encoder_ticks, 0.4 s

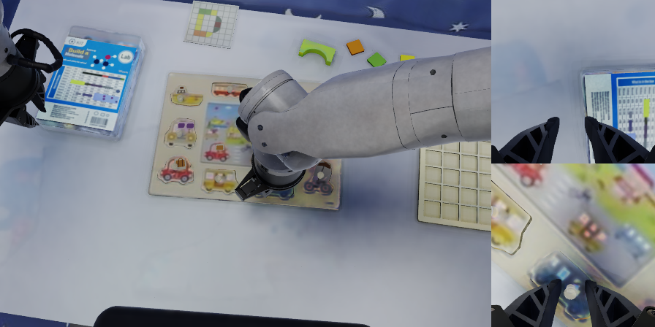R joints 9 -71 -40 -104 139 36 -38, 320 -35 20, 2 3 -100, 70 -72 -1, 24. L joints -46 -60 92 -99 129 3 37, 379 333 104, 0 0 -100, 98 -18 0, 24. Camera 81 -4 794, 33 2 -94, 7 -100 0
2145,1238,1590,867,3627,2462,1615,24,1527,1365,3096,927,3515,2086,2466,24

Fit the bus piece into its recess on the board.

2181,1249,1600,842,3657,2477,1604,24,1527,1365,3096,927,3515,2086,2466,24
